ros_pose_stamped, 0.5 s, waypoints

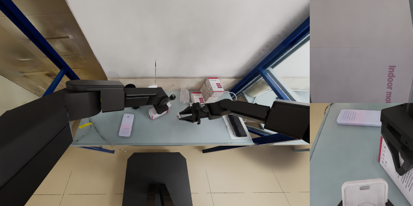R 434 -120 122, -3 94 -35, 100 4 0, 27. L 509 -5 49, 1 0 -100, -89 -46 -1, 47. Base. Camera 220 26 627, 51 -1 -86, -1 -100 0
right_pose: {position: {x: 0.4339, y: -0.1198, z: 0.1220}, orientation: {x: -0.568, y: -0.591, z: -0.398, w: 0.411}}
right_gripper: {position: 0.0275}
left_pose: {position: {x: 0.5093, y: -0.0052, z: 0.0487}, orientation: {x: -0.853, y: 0.521, z: -0.002, w: 0.002}}
left_gripper: {position: 0.0469}
base: {forward: 0.0000, left: 0.0000, turn_left: 0.000}

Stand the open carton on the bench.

right_pose: {position: {x: 0.4340, y: -0.1200, z: 0.1219}, orientation: {x: -0.569, y: -0.591, z: -0.398, w: 0.410}}
right_gripper: {position: 0.0217}
left_pose: {position: {x: 0.5002, y: -0.0074, z: 0.0958}, orientation: {x: -0.848, y: 0.530, z: -0.007, w: -0.005}}
left_gripper: {position: 0.0447}
